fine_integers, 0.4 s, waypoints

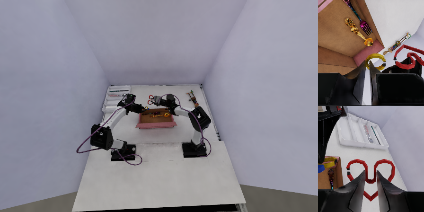R 380 59 209, 34 94 -4, 82 -27 51, 20. L 305 123 164, 40 -40 -82, 80 -28 53, 6. Camera -167 16 957, 54 -3 -84, -3 -100 1
38019,5930,20933,-12620,-15243,-17849,1983,30534,12254,16407,21292,13944,1550,592

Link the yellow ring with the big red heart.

37845,6882,22499,-12065,-15197,-18133,0,30499,12185,16534,21268,13940,1486,0
